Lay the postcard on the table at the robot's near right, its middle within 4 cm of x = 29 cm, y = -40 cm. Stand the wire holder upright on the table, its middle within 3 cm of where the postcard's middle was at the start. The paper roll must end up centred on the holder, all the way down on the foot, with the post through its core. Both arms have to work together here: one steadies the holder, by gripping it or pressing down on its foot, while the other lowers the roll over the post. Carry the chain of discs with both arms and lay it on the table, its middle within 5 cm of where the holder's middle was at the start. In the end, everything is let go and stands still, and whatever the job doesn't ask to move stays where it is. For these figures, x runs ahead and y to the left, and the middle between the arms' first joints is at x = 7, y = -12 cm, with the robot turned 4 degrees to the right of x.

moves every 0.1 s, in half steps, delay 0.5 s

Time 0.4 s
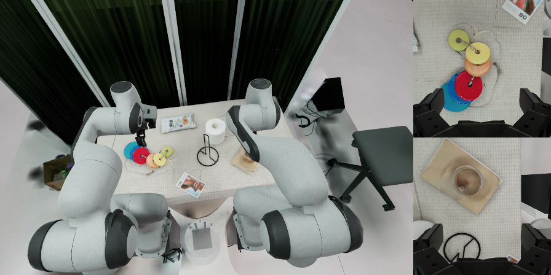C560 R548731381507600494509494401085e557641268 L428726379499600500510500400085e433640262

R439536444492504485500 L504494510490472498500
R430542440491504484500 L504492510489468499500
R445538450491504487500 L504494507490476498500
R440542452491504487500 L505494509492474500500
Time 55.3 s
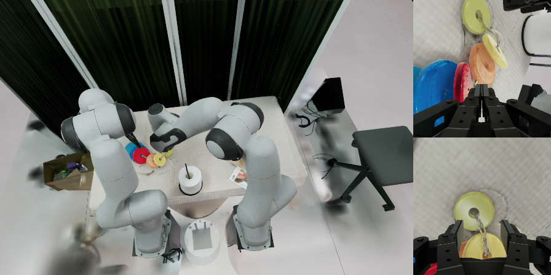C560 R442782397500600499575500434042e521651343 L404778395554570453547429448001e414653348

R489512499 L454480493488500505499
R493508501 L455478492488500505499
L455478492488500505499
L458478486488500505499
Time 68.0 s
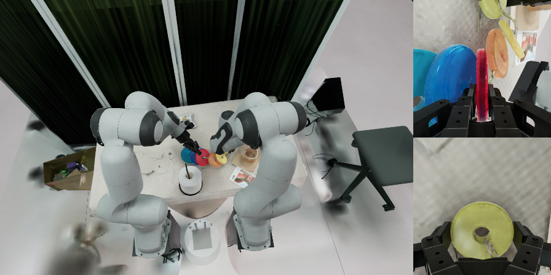C560 R525801402501600498585498447065e547645346 L488785388562566458556425465013e438648344

L498502504
R500500500500500500490 L500500500
hold
hold
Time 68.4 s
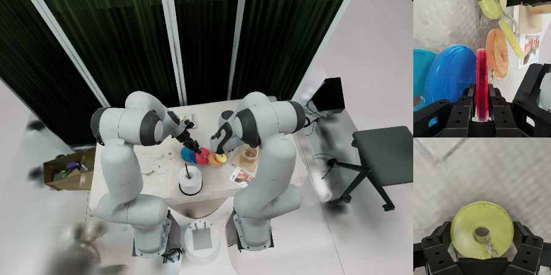C560 R524802405500600500585500448065e547645347 L488787390562567459557426464013e438649345

hold
R500500500500500500520 L500500500500500500527
R501500499500500500520 L500500500500500500527
R501500499500500500520 L500500500500500500527
R499500499500500500513 L503498495499500499518
L503498492497502500509
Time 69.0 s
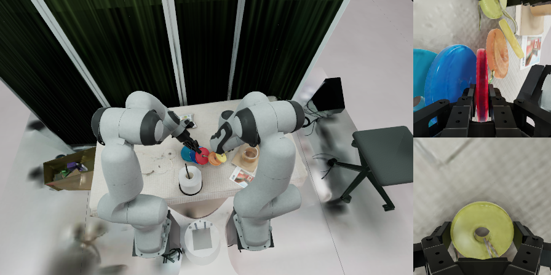C560 R524803406500600500585500448065e547646348 L488787391562567460557426464013e438649345

R497496500 L503498492
R497496500 L502500490
R497496500 L500498492
R497496500 L499498493
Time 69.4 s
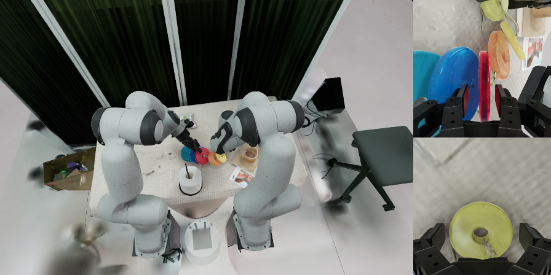C560 R524803406500600500586500448083e547646348 L488787392562568461557427463036e438649345

R499496501 L499498493
L500498494
L499498496
R500488500 L492492500
R500480500 L486488505
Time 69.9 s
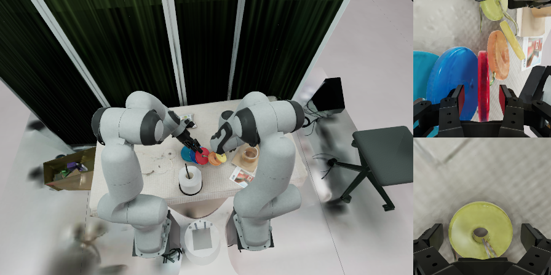C560 R524803405500600500586500448085e547646349 L488787391562568460557427463040e438649345

R500448500 L468468518
R500418497 L452448530
R505392493 L434426543
R508376490 L424412550
R512368484 L421404552
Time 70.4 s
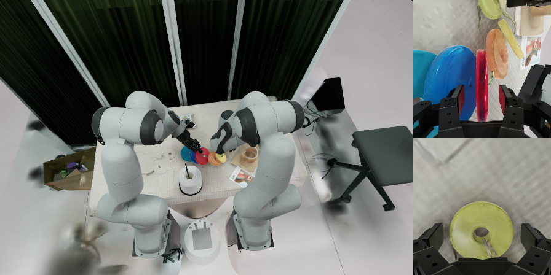C560 R524803406500600500586500448085e547646348 L488787391562567460557426464040e438649345

R512370478 L422402551
R513408475 L446428535
R511446474 L472456520
R511480474 L491480505
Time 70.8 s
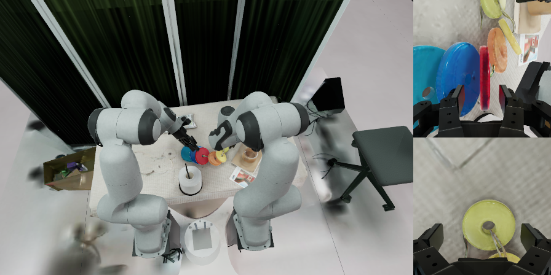C560 R523794408500600501586501449085e548642341 L482782394562567458556426464040e435648344

R511500474493502501500 L501492499
R509504484 L501494499
R505500493 L501494499
L503494500
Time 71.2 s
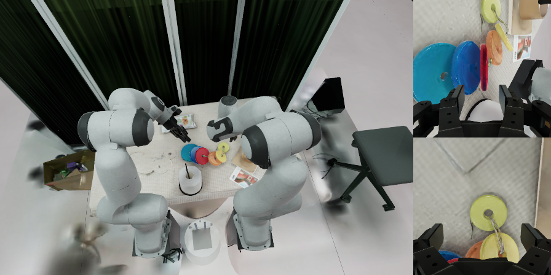C560 R523777409500600502586501449085e550636326 L471770401562567460557426464040e432645340

R497494503 L503494500
R497494503 L501494501
R497496503 L500494503
L497496503
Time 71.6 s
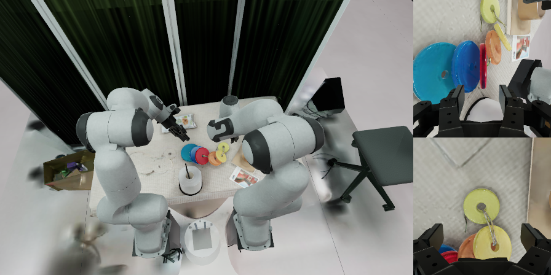C560 R524776405500600500585500448085e550635323 L471769402562567460557426464040e431645339

L496498501
hold
hold
hold
